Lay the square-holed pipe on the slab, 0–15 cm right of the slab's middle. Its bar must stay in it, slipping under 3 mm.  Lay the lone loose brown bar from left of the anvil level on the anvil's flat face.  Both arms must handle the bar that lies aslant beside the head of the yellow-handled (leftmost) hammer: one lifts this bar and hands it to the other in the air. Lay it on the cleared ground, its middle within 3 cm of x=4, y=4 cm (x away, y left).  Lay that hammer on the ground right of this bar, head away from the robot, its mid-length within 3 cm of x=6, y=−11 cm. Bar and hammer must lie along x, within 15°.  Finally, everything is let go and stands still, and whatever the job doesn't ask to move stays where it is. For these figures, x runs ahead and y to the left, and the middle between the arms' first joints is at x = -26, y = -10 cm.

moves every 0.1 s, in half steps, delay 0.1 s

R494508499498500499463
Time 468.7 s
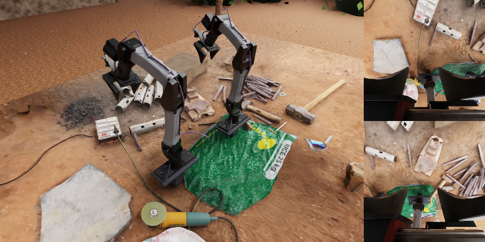C538 R539635579468588535574500567087 L435636477468589531571500571087

R487518498497500496463
R470544499493500492479
R453562500491498491500
R436592500485500486500
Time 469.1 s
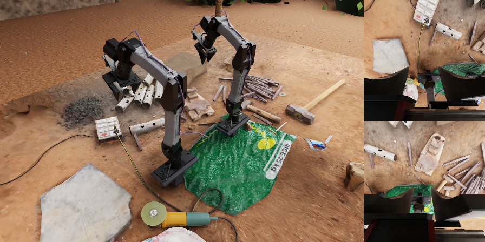C538 R535641579470590531572500569050 L435636477468589531571500571087

R426610498482502482500
R416622495481504480500
R417626493479506479500
R416626495479506479500
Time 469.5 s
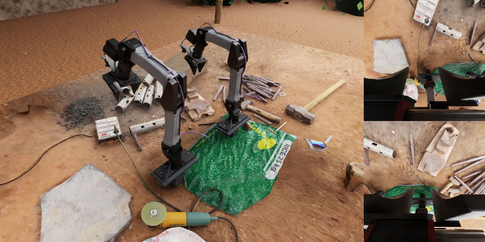C538 R521661578480596520570500571050 L435636477468589531571500571087

R416628495482506478500
R414628494482504478500
R412626493481504480500
R411618500485504484500
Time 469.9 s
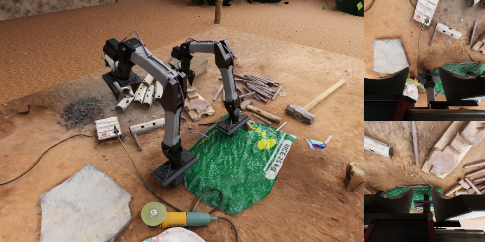C538 R509685576496600505570499571050 L435636477468589531571500571087

R409610505488502488500
R427602505494502495500
R442602505
R463592502
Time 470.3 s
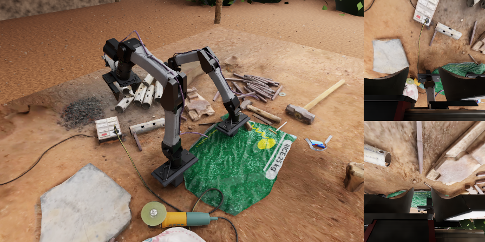C538 R498705577503600499570498571050 L435636477468589531571500571087

R481590498
R497574488
R500558487
R496532489
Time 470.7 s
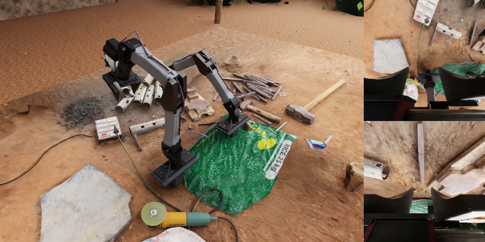C538 R497717577502600500571499571050 L435636477468589531571500571087

R491516491
R493510492
R493510492
R493510492
R493510492
R493510492
R493510492
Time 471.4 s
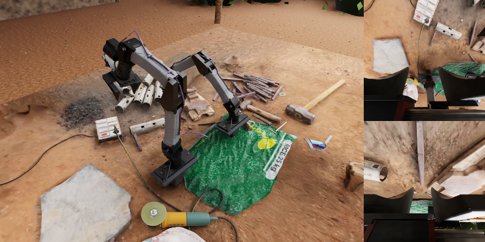C538 R496718577502600500571499571050 L435636477468589531571500571087

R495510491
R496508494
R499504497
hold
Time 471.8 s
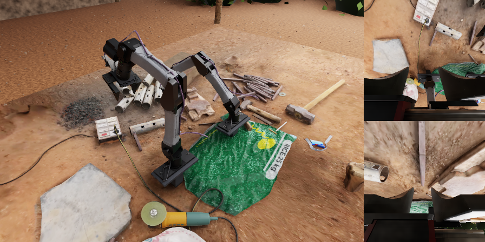C538 R496719576502600500571498571050 L435636477468589531571500571087

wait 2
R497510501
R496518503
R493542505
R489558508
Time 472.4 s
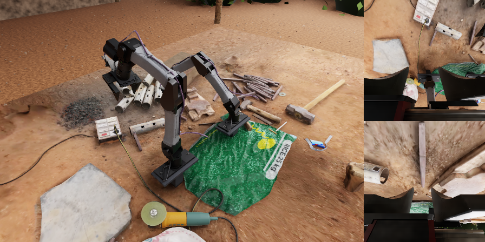C538 R495722577501600501571499571050 L435636477468589531571500571087

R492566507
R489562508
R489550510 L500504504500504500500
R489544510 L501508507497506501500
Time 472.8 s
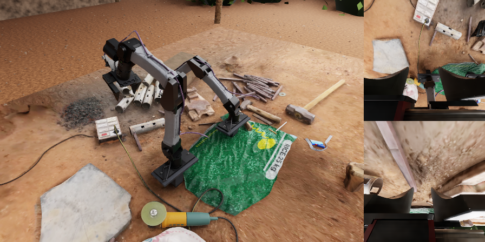C538 R495734577503600499571498571050 L435636477468590531571500571087

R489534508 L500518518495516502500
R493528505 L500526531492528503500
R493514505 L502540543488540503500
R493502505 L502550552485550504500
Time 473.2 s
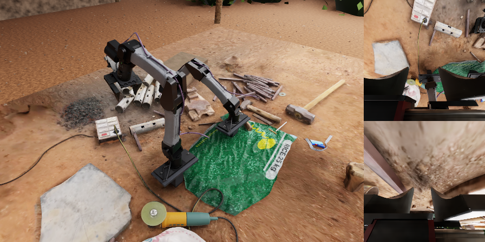C538 R494740578503600499571498571050 L435640481471590532577502563087

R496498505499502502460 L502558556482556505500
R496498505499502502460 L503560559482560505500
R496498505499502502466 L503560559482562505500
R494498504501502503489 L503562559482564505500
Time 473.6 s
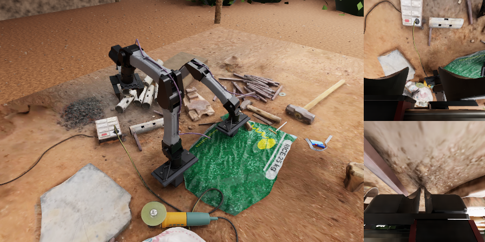C538 R494740578503600499571498571002 L436650491480593531592508538087

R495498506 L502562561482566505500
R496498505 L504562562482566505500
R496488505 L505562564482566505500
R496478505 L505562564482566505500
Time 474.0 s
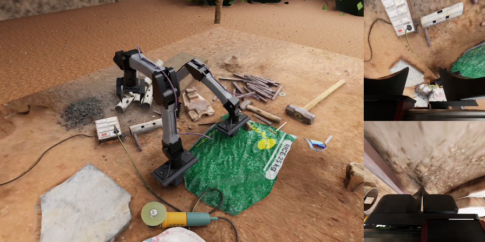C538 R494740578503600499571498570000 L437661501488596526599511507087

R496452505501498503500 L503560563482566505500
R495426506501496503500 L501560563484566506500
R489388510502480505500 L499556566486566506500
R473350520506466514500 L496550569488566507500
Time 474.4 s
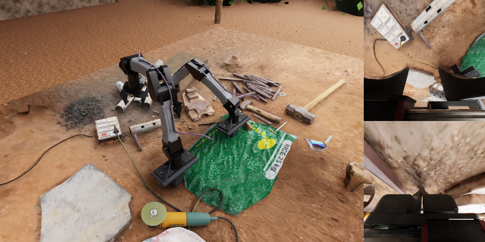C538 R499738575510599494570497571000 L439673510497598518596508474087

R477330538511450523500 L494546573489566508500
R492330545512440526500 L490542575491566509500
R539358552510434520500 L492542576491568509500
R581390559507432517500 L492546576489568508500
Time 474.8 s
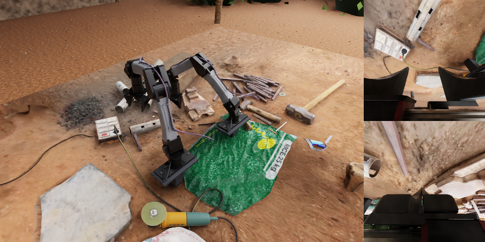C538 R498716578503600498550500586000 L439683519501600510583505444087

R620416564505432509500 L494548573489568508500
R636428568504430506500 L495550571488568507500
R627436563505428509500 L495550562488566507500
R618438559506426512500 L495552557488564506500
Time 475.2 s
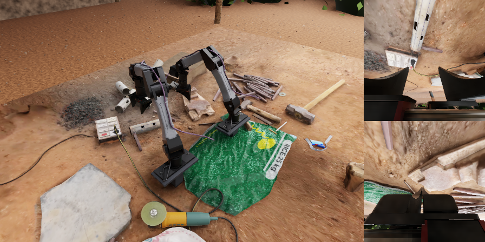C538 R520708586503600497524503597000 L439694529501600502561501420087

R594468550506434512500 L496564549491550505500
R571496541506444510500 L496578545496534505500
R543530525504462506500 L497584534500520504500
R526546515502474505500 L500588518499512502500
